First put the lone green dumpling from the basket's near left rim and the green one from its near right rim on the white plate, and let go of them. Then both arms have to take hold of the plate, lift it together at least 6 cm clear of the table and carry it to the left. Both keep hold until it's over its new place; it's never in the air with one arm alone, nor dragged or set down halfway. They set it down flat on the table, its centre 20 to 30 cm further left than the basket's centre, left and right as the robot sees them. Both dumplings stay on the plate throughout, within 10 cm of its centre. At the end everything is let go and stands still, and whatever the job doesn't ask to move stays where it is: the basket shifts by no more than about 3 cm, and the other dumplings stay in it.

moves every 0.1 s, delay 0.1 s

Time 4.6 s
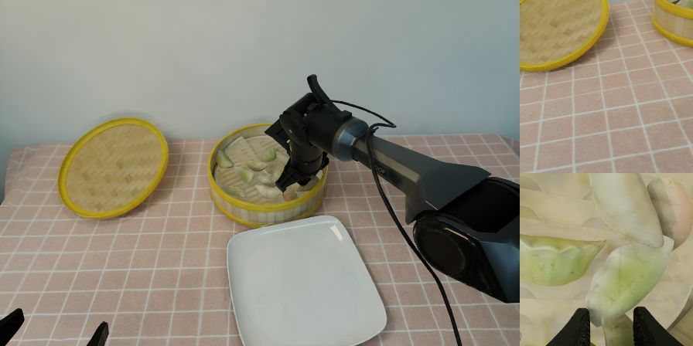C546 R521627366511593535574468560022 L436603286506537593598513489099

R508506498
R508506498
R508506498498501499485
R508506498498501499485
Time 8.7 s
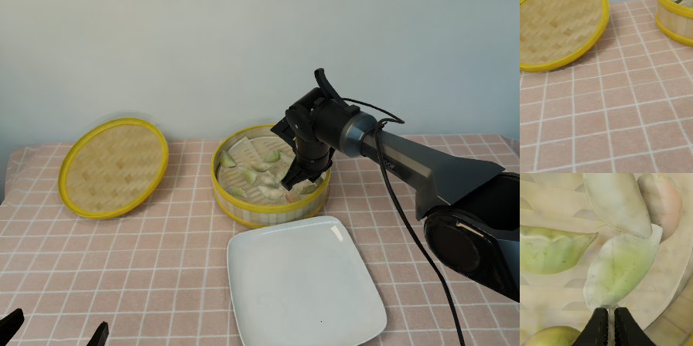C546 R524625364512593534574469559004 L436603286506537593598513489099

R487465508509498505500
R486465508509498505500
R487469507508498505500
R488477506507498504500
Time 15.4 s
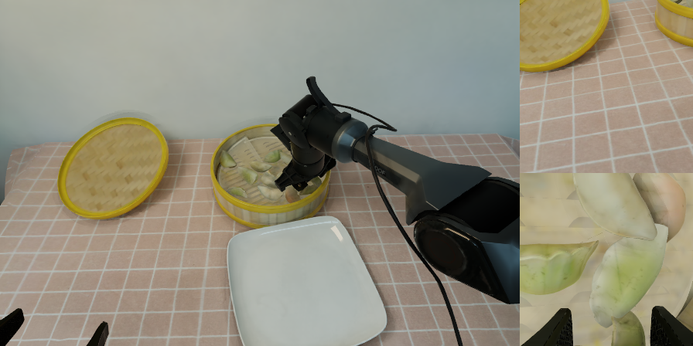C546 R523628364514593534582470549041 L436603286506537593598513489099

R505501495499500498493
R505501496499500498494
R504501497
R505502498
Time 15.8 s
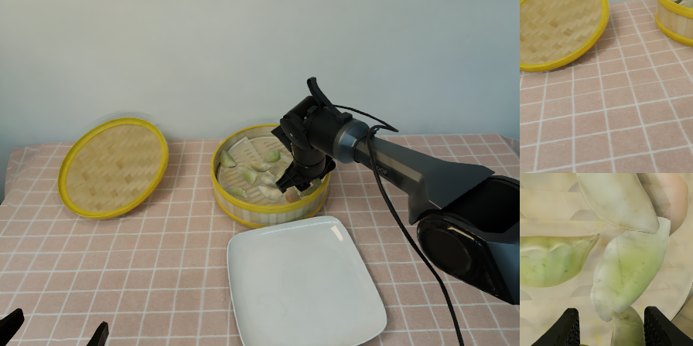C546 R523628363515593533582470549033 L436603286506537593598513489099

R505502498
R505502498500501499491
R505502498500501499491
R505502499500501499495
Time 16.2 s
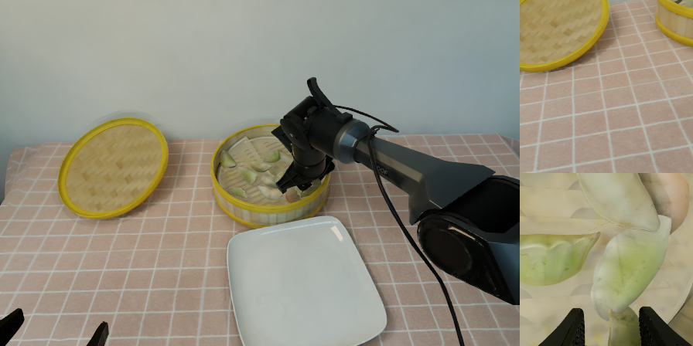C546 R524628363515593533582470549027 L436603286506537593598513489099

R504502499
R504502499500500499482
R504502499500501499483
R502502499500501499492
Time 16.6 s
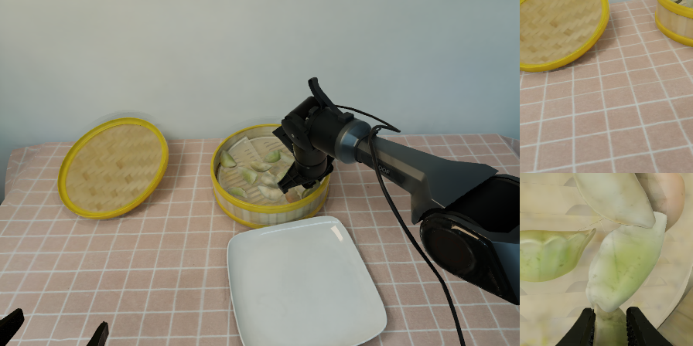C546 R524628363515593533581469549014 L436603286506537593598513489099

R500504499499500500494
R500503499499500500494
R500503499499500499494
R500503499
R500502499
R499502500
R499502500
hold
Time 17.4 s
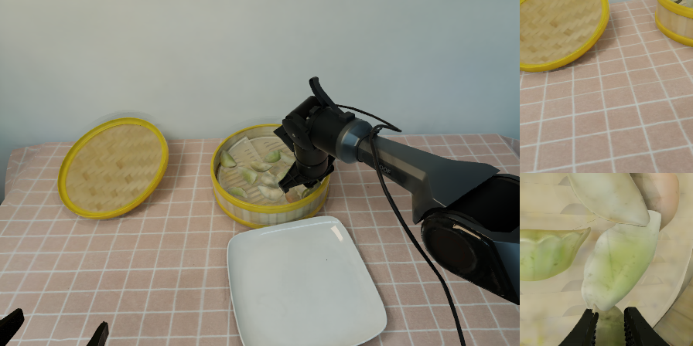C546 R525628363516593534582469549013 L436603286506537593598513489099

hold
hold
R497501501
R495501501
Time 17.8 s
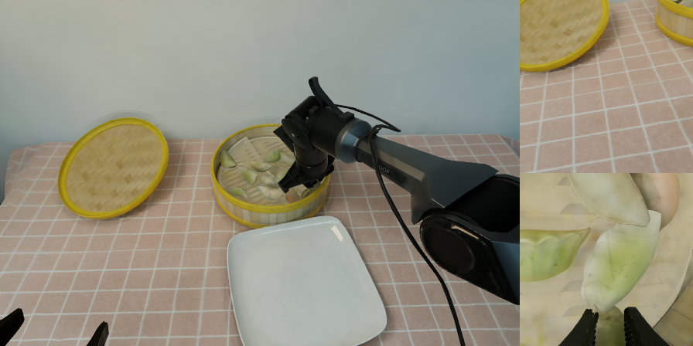C546 R525628363516593533582469548013 L436603286506537593598513489099

R494494502502499501490
R493486503503499502490
R493471499506500503490 L501496500499501502460
R494457496508500504490 L501493500498502503460
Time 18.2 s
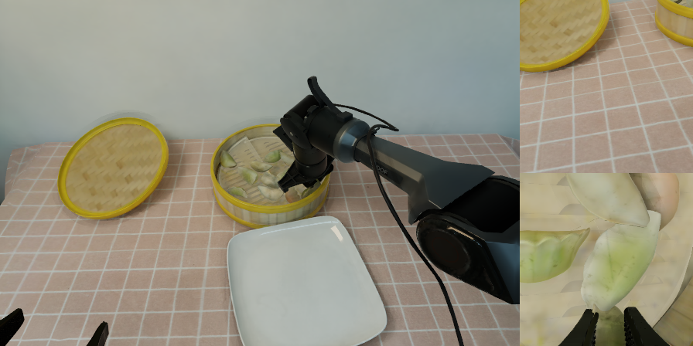C546 R525628363517593533582468548013 L436602286506537593598513489092

R494448477509502505490 L505481505493506510460
R493445463509503505490 L507472509488510517462
R493458443506505504490 L513474521484516525475
R494471429503507502490 L518483530482520529491
